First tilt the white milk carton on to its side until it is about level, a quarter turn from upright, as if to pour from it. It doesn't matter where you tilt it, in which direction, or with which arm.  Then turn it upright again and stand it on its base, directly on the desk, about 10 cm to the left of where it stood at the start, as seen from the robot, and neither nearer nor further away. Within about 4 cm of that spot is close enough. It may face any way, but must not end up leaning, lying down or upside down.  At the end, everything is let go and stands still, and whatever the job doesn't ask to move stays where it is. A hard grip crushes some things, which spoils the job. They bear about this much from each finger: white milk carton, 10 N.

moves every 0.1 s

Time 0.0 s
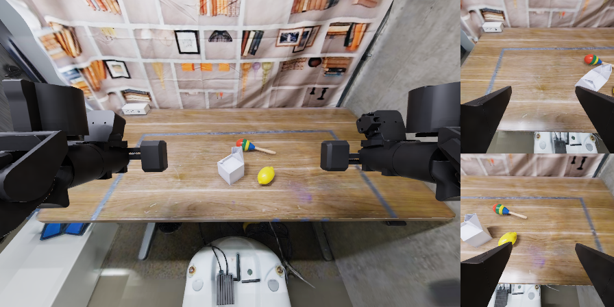C546 R570574323500567574600501499086 L443571321495561579600500506087

L504502504499503501500
L508506507497506502500
L511506509496507502500
L511506509496507502500
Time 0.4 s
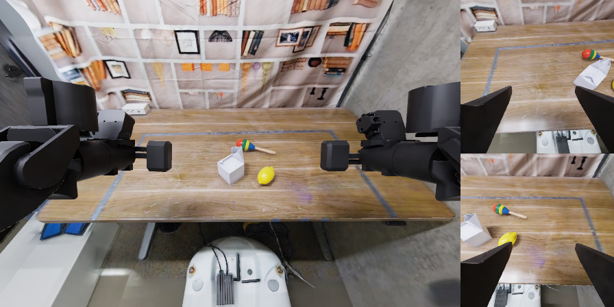C546 R570574323500567574600501499086 L446573324499565576600502499086

L509505508497507501500
L509505508497507501500
L511506508497507502500
L512506508497507502500
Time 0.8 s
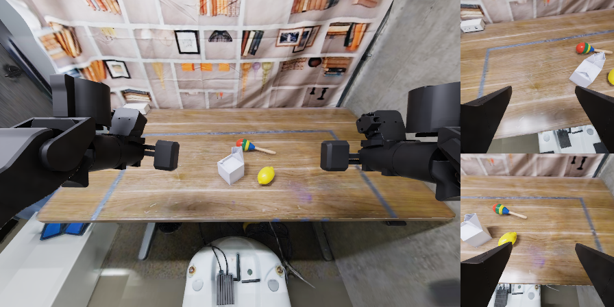C546 R570574323500567574600501499086 L450575327505568573599504490086

L511507508497507502500
L510506508497507501500
L510507508497507501500
L511507508497507501500
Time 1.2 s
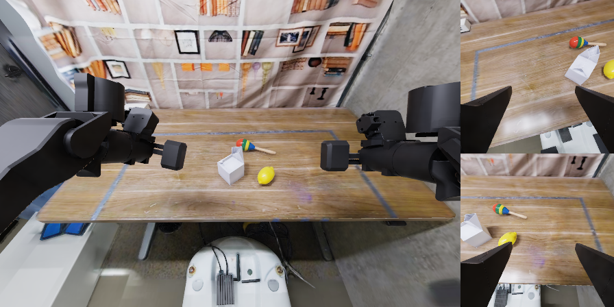C546 R570574323500567574600501499086 L454578330511571569598504480086

L511507507497507502500
L511507507497507501500
L511507507497508501500
L511507507497508501500
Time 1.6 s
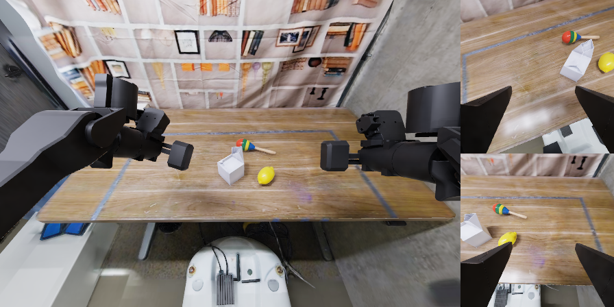C546 R570574323500567574600501499086 L458581333517575564595505470086

L512507507498507501500
L512508507498507501500
L512509506497508501500
L512508506497508501500
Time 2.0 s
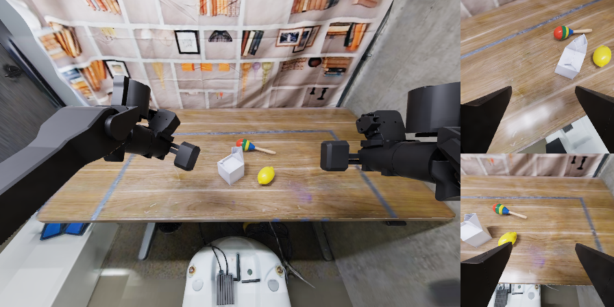C546 R570574323500567574600501499086 L463585335522577559592504460086

L507505504498505501500
L508504504499504501500
L510506504499506500500
L511508505498507500500
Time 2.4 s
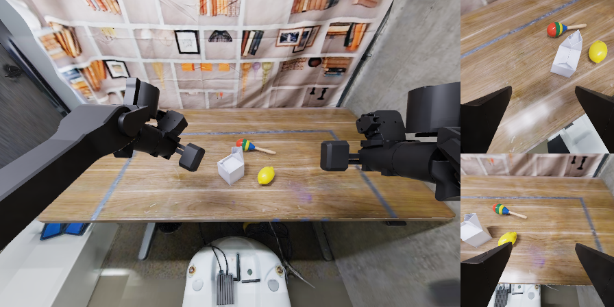C546 R570574323500567574600501499086 L466588337526579555588504453086

L512508505498507501500
L511509506498507501500
L509506504498506500500
L508506504498505500500
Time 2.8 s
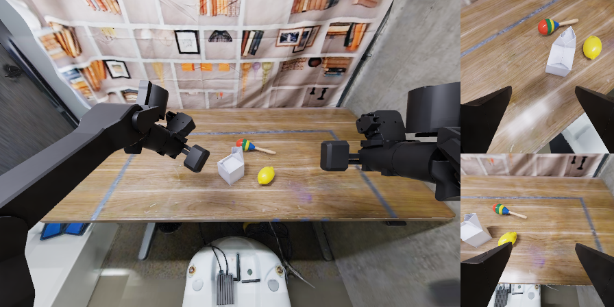C546 R570574323500567574600501499086 L470591339530581550584502446086

L510508503498506500500
L511509503498506500500
L512508503498507500500
L509506504499506500500
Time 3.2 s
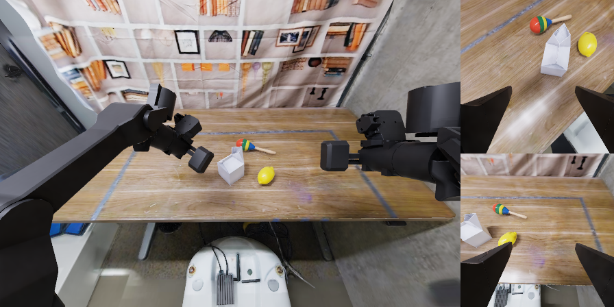C546 R570574323500567574600501499086 L474594340534582545579501439086

L508506503499505501500
L506505502499504501500
L507505502499504500500
L506505502499503500500
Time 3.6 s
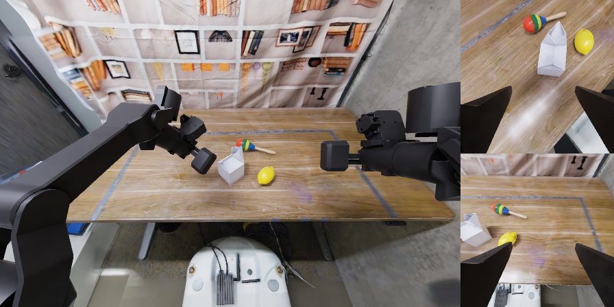C546 R570574323500567574600501499086 L477596341536583542576500435086

L506504502499503500500
L505503501499503500500
L505503501499503499500
L505503501500503500500
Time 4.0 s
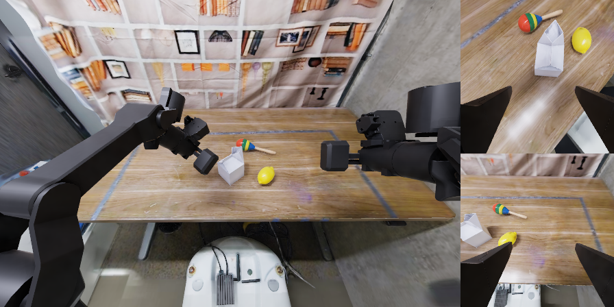C546 R570574323500567574600501499086 L479598341538584539573499432086

L505503501
L504503501499502500500
L503503501499502500500
L503502501500502500500
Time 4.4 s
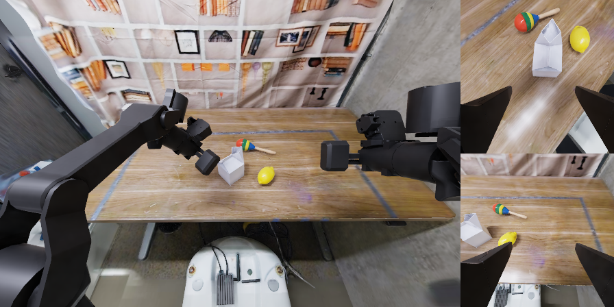C546 R570574323500567574600501499086 L480599341539584538571498430086

L503503500499502500500
L504502501499503499500
L505503501
L504503501500502500500
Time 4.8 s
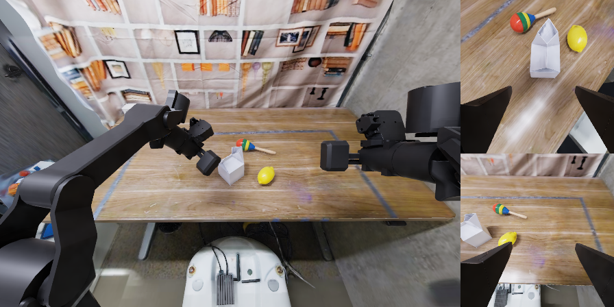C546 R570574323500567574600501499086 L482600342541584535569497427086

L504504500500502500500
L503503501
L502501501
hold
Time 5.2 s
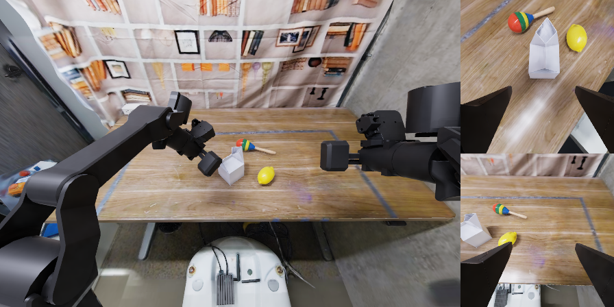C546 R570574323500567574600501499086 L482601342542584535568497427086

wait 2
L505502502499502501500
L509505505498502502500
L512508505497502503500
L512508506497502503500
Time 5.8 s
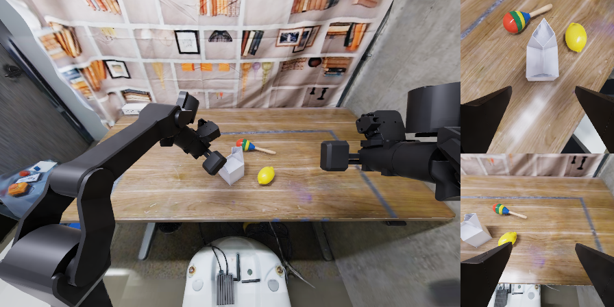C546 R570574323500567574600501499086 L486603344540586531565497424086

L509506505498502502500
L507508505
L506512505
L507513505
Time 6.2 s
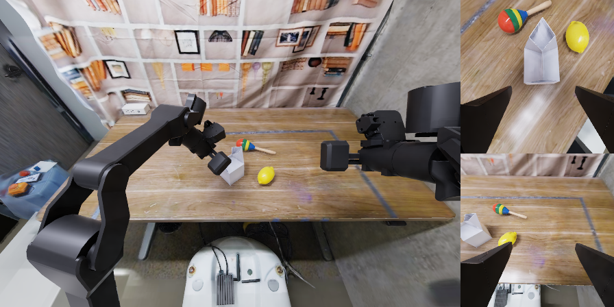C546 R570574323500567574600501499086 L489607346540587530564497424086

L507513505
L506513505
L506514505499500501500
L506514504
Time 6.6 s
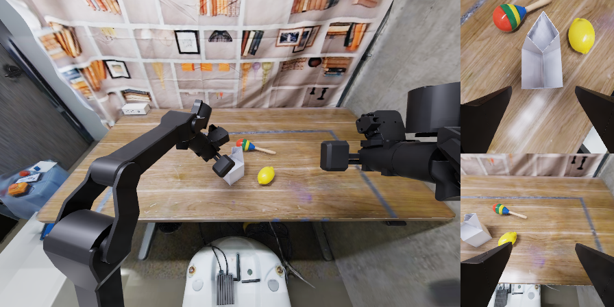C546 R570574323500567574600501499086 L492612347539587529564497423086

L506513504
L505511504
L504510504
L504509503
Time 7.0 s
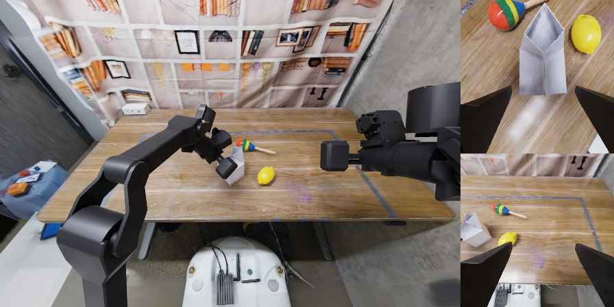C546 R570574323500567574600501499086 L493616349539587529564497423086

L503508502
L502507502
L502507503
L503506502
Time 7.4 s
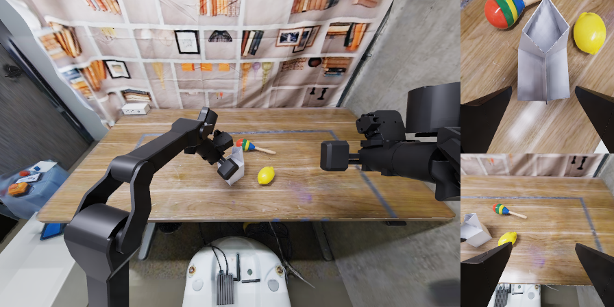C546 R570574323500567574600501499086 L494619349539587529564497423086

L503505502
L501505501
L501505501
L501505502
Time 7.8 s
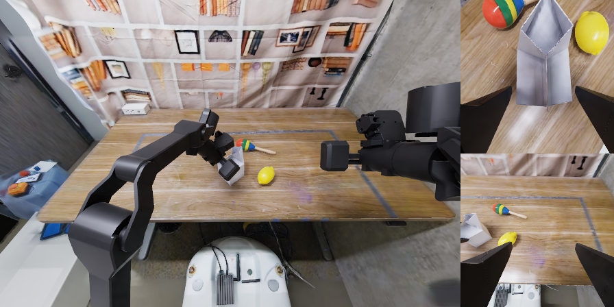C546 R570574323500567574600501499086 L495620350539587529564497423086

L502506501
L502506501
L502506502
L501506502
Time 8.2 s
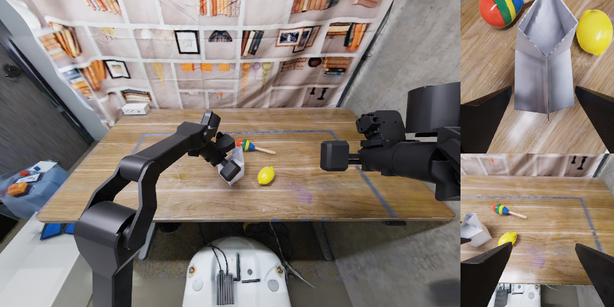C546 R570574323500567574600501499086 L496622351539587529564497423086

L501504502
L501505501
L502505502
L501504501
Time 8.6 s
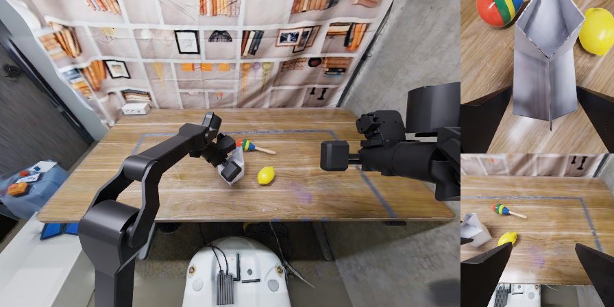C546 R570574323500567574600501499086 L497624351539587529564497423086

L500503500500500500486
L499501500500500500486
L499500500500500500494
hold
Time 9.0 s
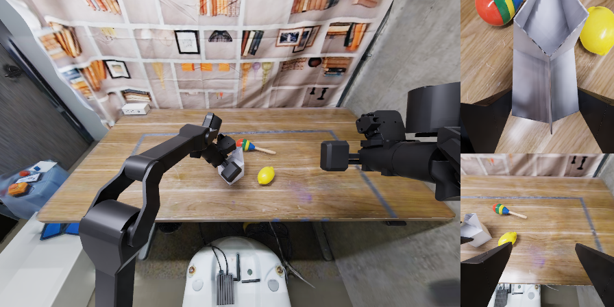C546 R570574323500567574600501499086 L497624351539587529564497423074

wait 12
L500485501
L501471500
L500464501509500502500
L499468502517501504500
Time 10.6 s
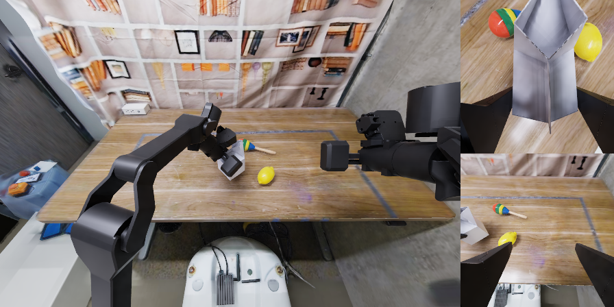C546 R570574323500567574600501499086 L497614352538586534564503423073

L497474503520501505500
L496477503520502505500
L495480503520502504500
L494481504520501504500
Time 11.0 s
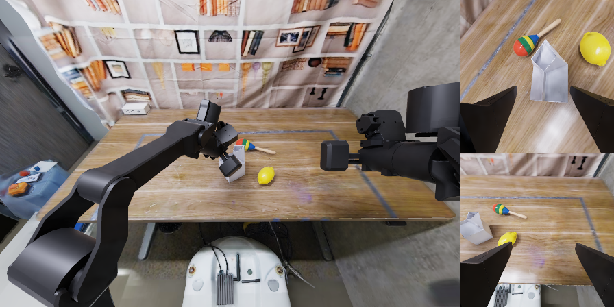C546 R570574323500567574600501499086 L495605353534575556560528425072

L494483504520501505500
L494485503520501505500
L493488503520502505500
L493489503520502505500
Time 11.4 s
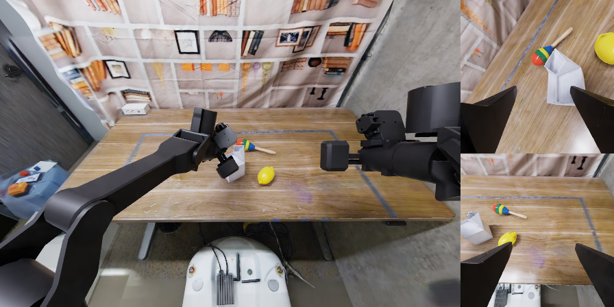C546 R570574323500567574600501499086 L493599355531560574555552435072

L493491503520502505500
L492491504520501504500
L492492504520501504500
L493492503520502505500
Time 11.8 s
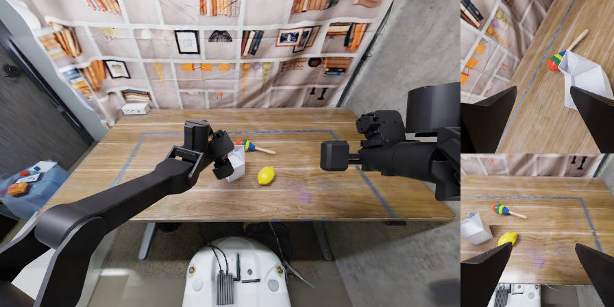C546 R570574323500567574600501499086 L490596357531539587550571450072

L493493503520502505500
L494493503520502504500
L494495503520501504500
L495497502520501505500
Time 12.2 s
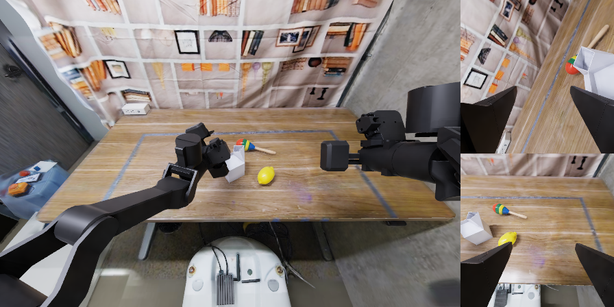C546 R570574323500567574600501499086 L488593359531515594544585472072

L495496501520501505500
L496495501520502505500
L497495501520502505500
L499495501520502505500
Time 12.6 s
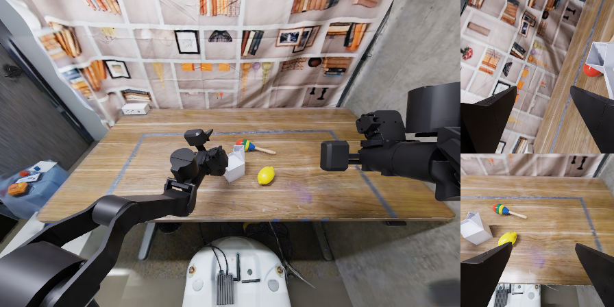C546 R570574323500567574600501499086 L487590360534491594537593495072

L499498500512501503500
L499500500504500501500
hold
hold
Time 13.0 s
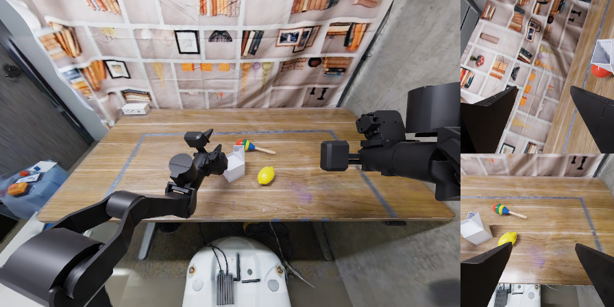C546 R570574323500567574600501499086 L487590360535485592535594502072

hold
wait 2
L501496499492500499513
L501492498484500497513
L500491497480499497507
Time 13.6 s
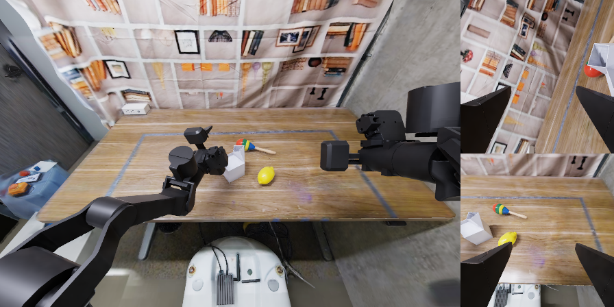C546 R570574323500567574600501499086 L487589359535498594537592489087

L501492497480499497500
L500493497480499497500
L500495497480499497500
L500497497480499497500
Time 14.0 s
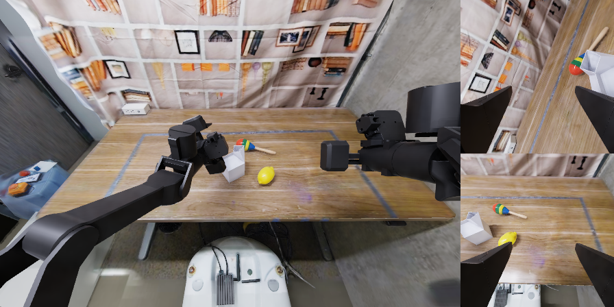C546 R570574323500567574600501499086 L487587358533523592541584465086

L501498496480500497500
L501499496480500497500
L500500497480499497500
L501502497480499497500
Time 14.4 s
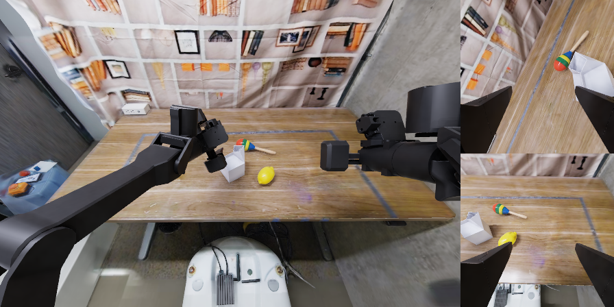C546 R570574323500567574600501499086 L487587356533546583545569444086

L501504496480499497500
L500505496480499497500
L500506496480500497500
L501508496480500497500
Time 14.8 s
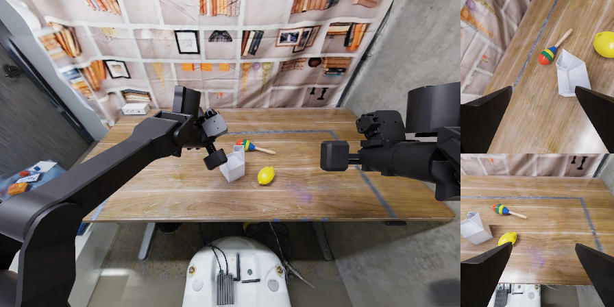C546 R570574323500567574600501499086 L487589354534565568549549428086

L502510496479500497500
L501509497482499498500
L501509497485499498500
L500508498487499498500
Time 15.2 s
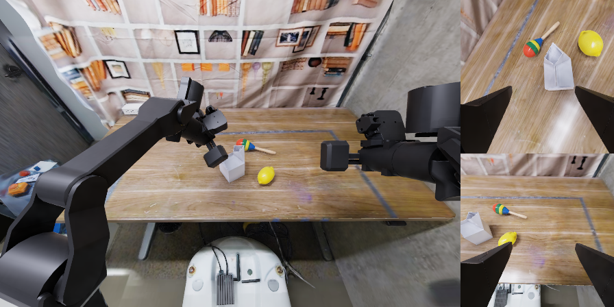C546 R570574323500567574600501499086 L488593352536578551551529419086

L501506498489500498500
L500506499491500499500
L500506499492500499500
L500505499493499499500
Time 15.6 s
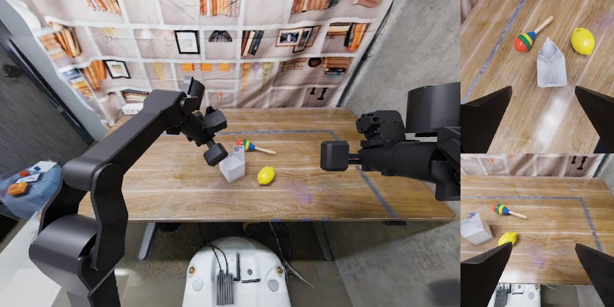C546 R570574323500567574600501499086 L488596352537584540552517416086

L500504498494499499500
L501504499495500499500
L501504500495500499500
L501505499495500499500
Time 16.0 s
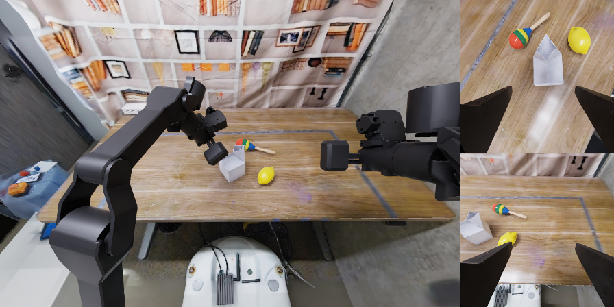C546 R570574323500567574600501499086 L488597351538586534553510416086

L499504499495500499500
L500505499495500499500
L500505499494500499500
L501504499494500499500
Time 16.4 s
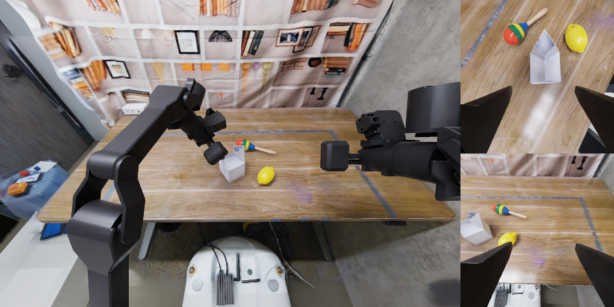C546 R570574323500567574600501499086 L488599350539588528553503415086

L500504499495500499500
L500503499496500499500
L500503499
hold
